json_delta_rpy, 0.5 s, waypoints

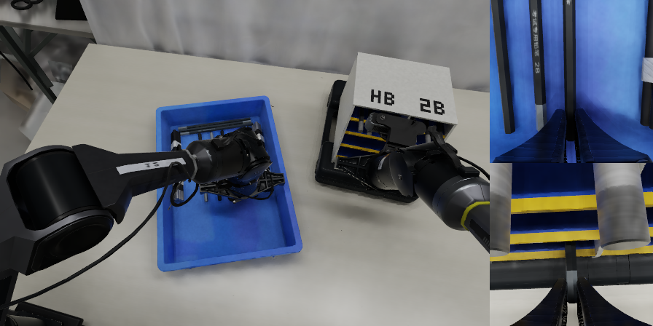R 421 -210 97, 43 0 -90, -1 -100 0, 7. L 355 35 16, 12 8 -99, 38 -93 -3, 7. Camera 82 -42 654, 47 12 -87, 24 -97 0

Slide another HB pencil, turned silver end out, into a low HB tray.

{"right": {"position": {"x": 6.9, "y": -1.0, "z": -2.9}, "rotation": {"roll": 0.0, "pitch": 0.6, "yaw": -0.5}, "grip": 0.20}, "left": {"position": {"x": -22.8, "y": -12.4, "z": 36.4}, "rotation": {"roll": -1.2, "pitch": -0.7, "yaw": 0.0}, "grip": 0.00}}
